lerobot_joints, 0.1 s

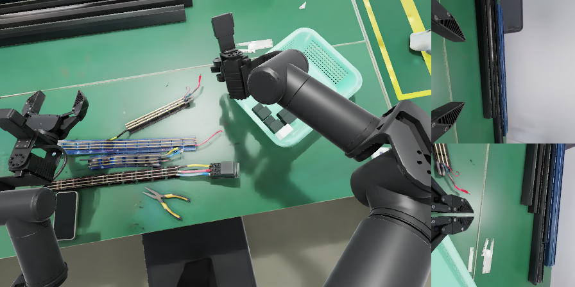R joints -72 -53 79 -91 -104 35 -40, 627 -253 177, 65 4 -76, 11 -99 4, 7. L joints -2 10 -1 -120 9 42 -5, 588 219 221, 95 -15 -26, -16 -99 0, 108. Camera 234 -161 808, 20 -4 -98, -17 -99 0
{"right_j1.pos": -71.9, "right_j2.pos": -53.1, "right_j3.pos": 79.0, "right_j4.pos": -91.0, "right_j5.pos": -104.2, "right_j6.pos": 34.6, "right_j7.pos": -39.7, "right_grip.pos": 7, "left_j1.pos": -1.8, "left_j2.pos": 9.9, "left_j3.pos": -0.5, "left_j4.pos": -119.8, "left_j5.pos": 9.2, "left_j6.pos": 42.1, "left_j7.pos": -5.1, "left_grip.pos": 100}

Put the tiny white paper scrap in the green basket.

{"right_j1.pos": -72.7, "right_j2.pos": -65.2, "right_j3.pos": 85.4, "right_j4.pos": -98.3, "right_j5.pos": -113.4, "right_j6.pos": 22.8, "right_j7.pos": -46.6, "right_grip.pos": 0, "left_j1.pos": -1.8, "left_j2.pos": 9.9, "left_j3.pos": -0.5, "left_j4.pos": -119.8, "left_j5.pos": 9.2, "left_j6.pos": 42.1, "left_j7.pos": -5.1, "left_grip.pos": 100}
